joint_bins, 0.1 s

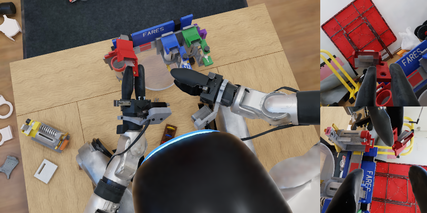R joints -42 -78 63 -32 -24 14 -25, 277 -77 419, 72 68 -16, 12 11 99, 52. L joints -30 32 -40 -9 15 1 29, 326 11 424, 88 -39 27, -15 -78 -61, 16. Camera 118 34 942, 21 -9 -97, -38 -92 0

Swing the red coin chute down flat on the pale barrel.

128 128 128 128 128 128 128 158 127 124 123 127 108 130 144 0
